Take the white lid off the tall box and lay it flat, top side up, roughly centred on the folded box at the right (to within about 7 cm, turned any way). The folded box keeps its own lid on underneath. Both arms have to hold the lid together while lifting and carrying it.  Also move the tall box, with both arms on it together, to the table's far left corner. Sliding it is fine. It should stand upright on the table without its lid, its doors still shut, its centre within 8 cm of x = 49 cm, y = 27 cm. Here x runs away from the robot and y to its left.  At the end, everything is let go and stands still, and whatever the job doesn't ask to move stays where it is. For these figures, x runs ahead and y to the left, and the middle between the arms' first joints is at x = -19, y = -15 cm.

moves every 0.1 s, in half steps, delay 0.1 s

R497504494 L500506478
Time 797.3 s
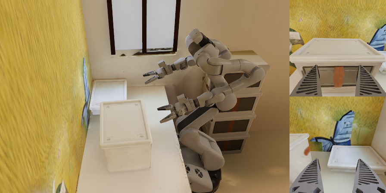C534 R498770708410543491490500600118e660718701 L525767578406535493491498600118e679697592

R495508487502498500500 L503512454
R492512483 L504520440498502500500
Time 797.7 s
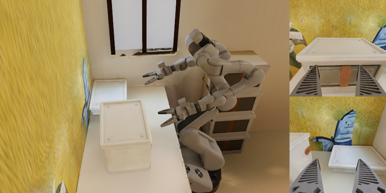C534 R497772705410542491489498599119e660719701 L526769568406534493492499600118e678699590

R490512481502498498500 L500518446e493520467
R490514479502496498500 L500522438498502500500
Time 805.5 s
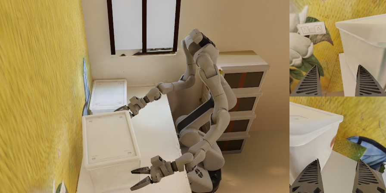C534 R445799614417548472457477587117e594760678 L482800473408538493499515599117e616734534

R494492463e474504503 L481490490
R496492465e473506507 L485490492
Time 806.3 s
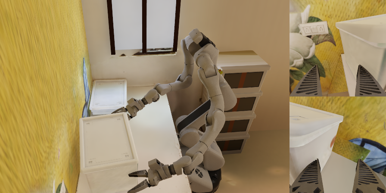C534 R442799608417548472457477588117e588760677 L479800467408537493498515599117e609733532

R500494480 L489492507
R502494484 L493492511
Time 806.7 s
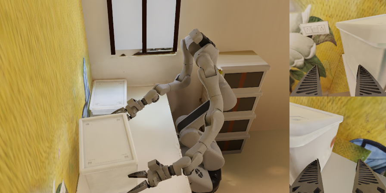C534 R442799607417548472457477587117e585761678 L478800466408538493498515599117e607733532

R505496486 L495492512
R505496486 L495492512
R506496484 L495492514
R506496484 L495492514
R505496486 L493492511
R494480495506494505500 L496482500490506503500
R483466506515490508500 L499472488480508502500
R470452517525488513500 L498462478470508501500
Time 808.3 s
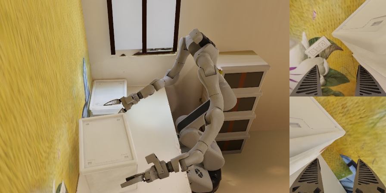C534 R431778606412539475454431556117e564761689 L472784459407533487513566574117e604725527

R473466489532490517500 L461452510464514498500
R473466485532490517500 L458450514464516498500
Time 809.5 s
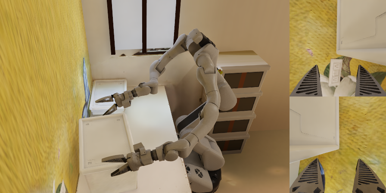C534 R421757590407525474476403493117e534745690 L451762467404528493528596506117e592712522

R496500502 L493486505
R500506502 L498498504
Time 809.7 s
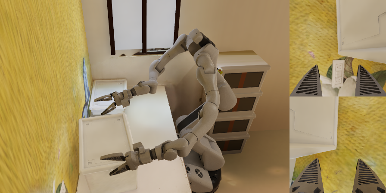C534 R420755589407524473478403490117e533745690 L450760468404528494528596502117e591711522

R500504502 L499500506
R500504502 L499500506
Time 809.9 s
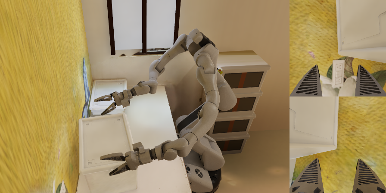C534 R420756589407524473477403490117e533745690 L450761468404528494528596501117e591710522

R500504502 L499500506
R500504502 L500498504
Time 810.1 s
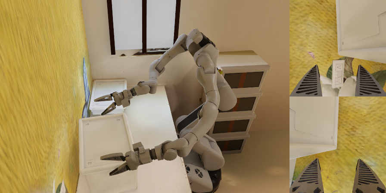C534 R420756589407525473477403490117e533745690 L450761468404528494528596501117e591711522

hold
hold
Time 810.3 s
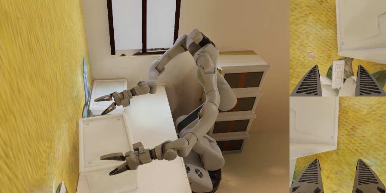C534 R420756589407525473477403490117e534745690 L450761468404528494528596501117e591711522

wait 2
R503500490 L497500514
R507502475 L491500527
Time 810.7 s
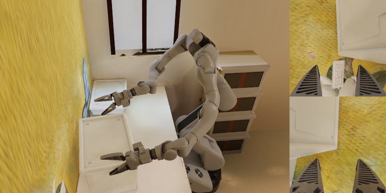C534 R420756589407525473477403490117e534745690 L450760469404527494527596501117e591711522

R509500467 L493510531
R512498465e522504458 L497514530
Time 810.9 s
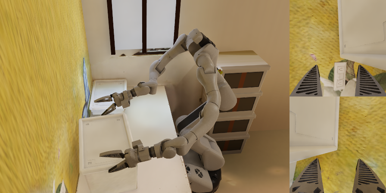C534 R420756587407525474477403490117e534744687 L448759472404527495527596501117e594711522

R511498467e526506459 L497514528
R516502461 L496512534
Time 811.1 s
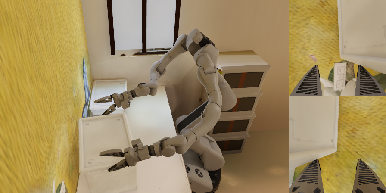C534 R420756586406525475477403490117e536745684 L448759473404527493527596501117e596712522

R518502458 L496512534
R520502460 L496512536
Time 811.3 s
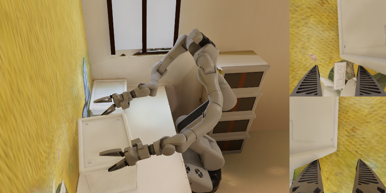C534 R419756586406524477477403490118e538745682 L448759473404527491527596501117e597712522

R522498464498494498500 L496508534504506498500
R521496468498494498500e511504489 L497506532504506498500
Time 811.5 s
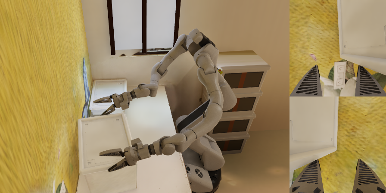C534 R419756586406524478477403491118e538745681 L448759473404527490527596501117e598713522

R519484470498492498500 L497494532502508500500
R519472468500490500500 L495482528502508500500
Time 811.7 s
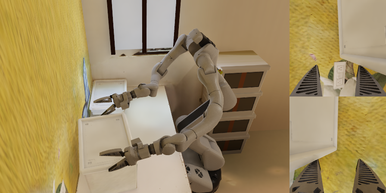C534 R419756586406525478476403491118e538745680 L448759473404527490527596501117e598712522

R517446468500492502500 L495456528502506500500
R513422471498492504500e484486494 L493432529502506502500
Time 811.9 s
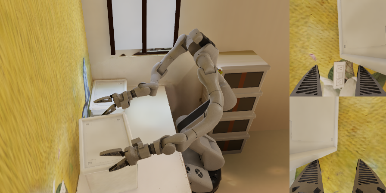C534 R420755586406527478475404490118e538745681 L449757472404528490528596502118e599712522

R511438471498494504500e494492495 L493460531502508500500
R515478469500492502500 L495496528502508498500
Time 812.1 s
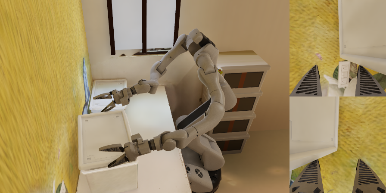C534 R419748586406525478476403491118e536743681 L448750473404527491527596502118e600710522

R517494470500492500500 L495502526502506500500
R515492473500492500500 L493498527502506500500
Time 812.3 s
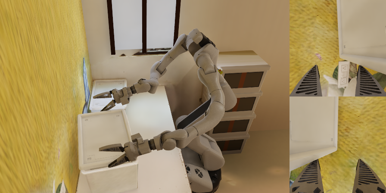C534 R419747586406525478477403491118e536743681 L449750472404528491528596501118e600709522

R515492473500492500500 L493498527502506500500
R515492471500492500500 L493498525502506500500
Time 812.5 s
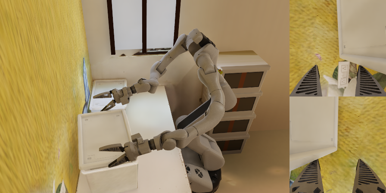C534 R419747586406525477476403491118e536743681 L449750473404528491528596501118e600709522

R515492471500494500500 L493498525502506502500
R515494471500494502500 L493498525502506502500
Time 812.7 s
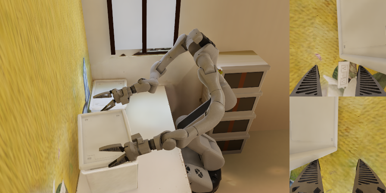C534 R419747586406525477476403491118e536743681 L449750473404528491528596501118e600709522

R515494471498494502500 L493498525502506502500
R517494474498494500500 L493500527502506500500
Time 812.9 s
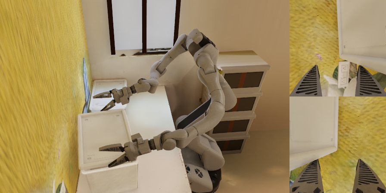C534 R419747586406525477477403491118e536743681 L449750473404528491528596502118e600709522

R517496474500494500500 L495500528502506500500
R515494473500492500500 L495500528502506500500
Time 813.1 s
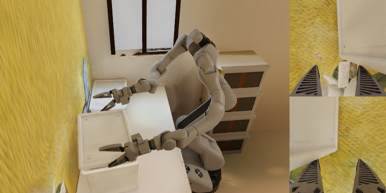C534 R419747586406525477476403491118e536743681 L449750472404528491528596502118e600709522

R515492473500492500500 L493498527502506500500
R515492471500494500500 L493498527502506500500
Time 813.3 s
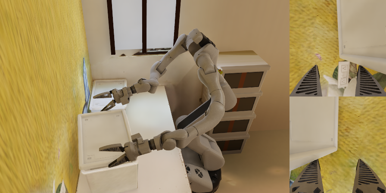C534 R419747586406525477476403491118e536743681 L449750473404528491528596502118e600709522

R515492471498494502500 L493498525502506502500
R516492484498494502500 L492496537502506502500
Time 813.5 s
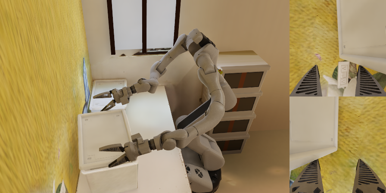C534 R419747586406525477476403491118e536743681 L449750473404528491528596502118e600709522

R515494495500492500500 L493496548502506502500
R512494515500494500500 L493500566502506500500
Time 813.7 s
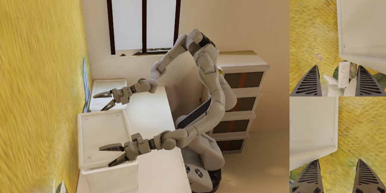C534 R419747587406525477477403491118e536744682 L448749474404527491527596502118e601710522

R511492529500494500500e508522543 L494506578502506498500
R512494543500494500500e513528554 L494510592502506498500
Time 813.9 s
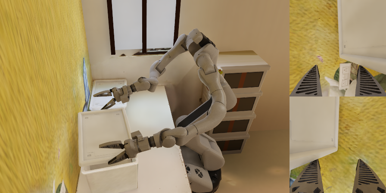C534 R419746591406525477477403491118e535745686 L448749478404527491527596501118e604711522

R513504548500492500500 L494510596502506498500
R513506530500494500500 L496510578502506500500
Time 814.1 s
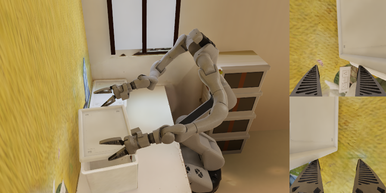C534 R419745598406525477477403491118e536747692 L448749484404527491527596502118e607712523

R511500531500494500500 L496506578
R510498543500494500500 L495502588
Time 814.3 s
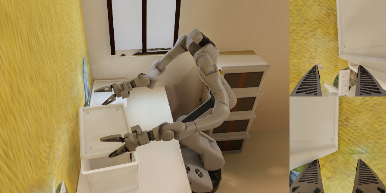C534 R419746603406525477477403491118e536749697 L447749490404527491527596502118e609714524

R509500551500494500500e520518560 L494502598
R511504551500494498500e524518557 L494502596
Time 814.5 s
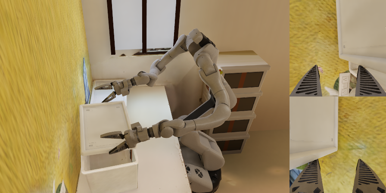C534 R418744610406524477477403492118e537750703 L447749497404527492527596502118e611715524

R513508552502494498500 L494502596
R511508551502494498500 L494506596
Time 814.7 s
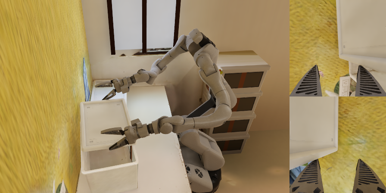C534 R418744617406524477477403491118e539751709 L447749504404527492527596501118e612717525

R511506551500494498500 L494506598
R511504551500494500500 L494504598
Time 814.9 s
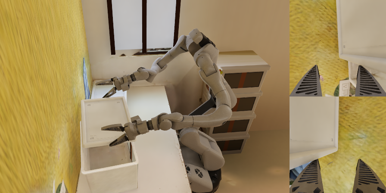C534 R417745625406525477477403491118e541751715 L446749511404527492527596501118e613718526

R511506547 L494504596
R511508547 L494504596
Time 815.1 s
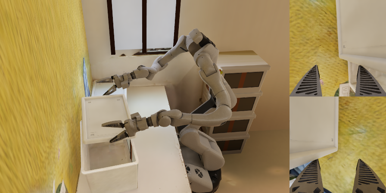C534 R417744632406524477477403491118e542751722 L446749519404527492527596502118e613720526

R511506549 L492502598502506498500
R511506549 L490498595502506500500
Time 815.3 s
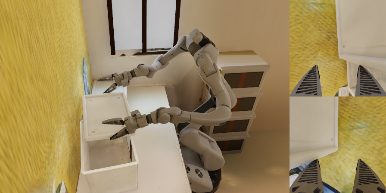C534 R417744639406524477477403491118e545750728 L445750526404528492528596502118e612721526

R513510548e535498548 L490496595502506502500
R513512548500496498500e537498546 L490496595502506500500
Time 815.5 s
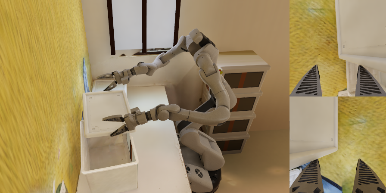C534 R416744647406524477478403491118e547750733 L445751533404528492528596502118e610722527

R518518544 L491494592
R516514544 L489492591500506502500
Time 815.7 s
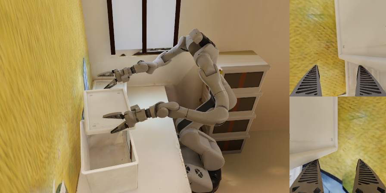C534 R416744654405524478478403491118e551749738 L444751541404528493528596502118e608723527

R515512546 L486494593500508502500
R516514544500496498500 L487494591500508502500
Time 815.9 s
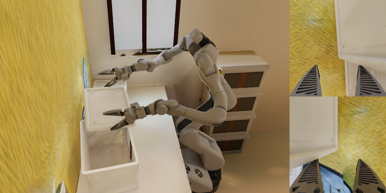C534 R416745662405524479478403491118e554747743 L443752548404528493528596502118e605725527

R518516544 L487492589502506502500
R516516544 L487492591502506502500
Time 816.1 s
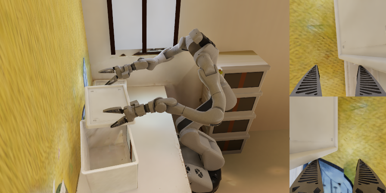C534 R416745669405524480478403491118e557745748 L442753555404528494528596501118e601726528

R516518542500496498500 L487490589502506502500
R518522540e539484532 L485490587502506502500
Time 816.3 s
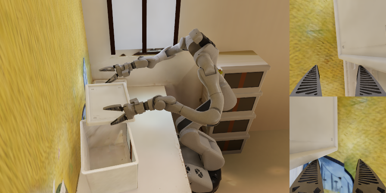C534 R416745677405524480478403491118e560743753 L441754563404529495529596501118e597729529

R518520540498496496500 L485492589502508502500
R520528540498496496500 L485494587502508502500
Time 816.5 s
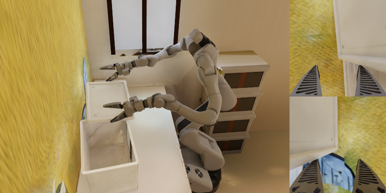C534 R416745684404523482478403491118e564741756 L440754570404529496529596500118e593732531

R520530540 L485496587502508502500
R520530542498496496500 L485500591502508502500
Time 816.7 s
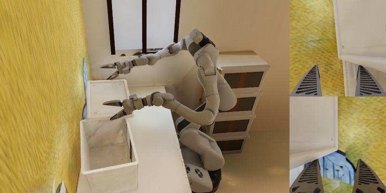C534 R416746691404523483478403492118e567738760 L439754577404528497528596499118e589735533

R520532538498498496500 L483504587502506502500
R520532538 L483506585504508500500
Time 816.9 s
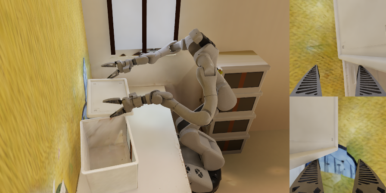C534 R416748699404523484478403492118e570735763 L438755584404528499528596499118e585738536

R518532540498496496500 L483508587504508500500
R520536538498498496500e539496508 L485510587502508500500
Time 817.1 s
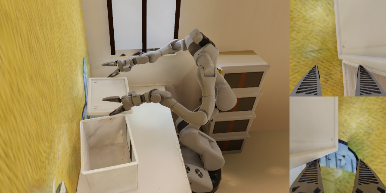C534 R417749706404523485478403492118e573733765 L436756590404528500527596499118e582741539

R520536538e540506502 L483514587502508500500
R522540538496498496500 L483514587502510500500
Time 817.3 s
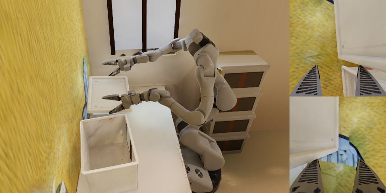C534 R417750713404523487478403492118e577731766 L434758597404527502527596499118e578744543

R522542538496500496500 L483516587502510500500
R520538538496500496500 L483518589500510500500
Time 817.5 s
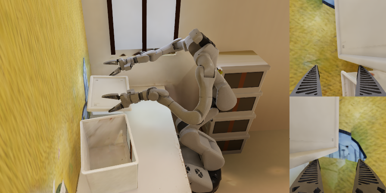C534 R418753719404524489477403492118e580731767 L433760604404527503527596499118e575746547

R518536540496500498500 L483520591500510500500
R516536538496500498500e531514493 L483518591502512500500
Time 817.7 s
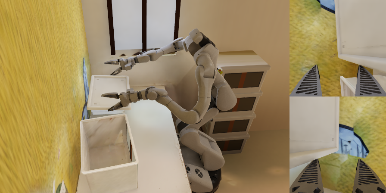C534 R419755726403524491477403493118e583731767 L431762610404528505528596498118e572748551

R516538538496500498500e529518491 L483520591502512500500
R516538536496502498500 L482524593500512500500
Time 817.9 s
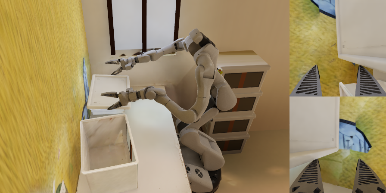C534 R419758733403524492476403494118e585732767 L429764616404528507528596498118e570750555

R516536536498502500500 L482524593500512500500
R515534534498500500500 L483526591502512500500
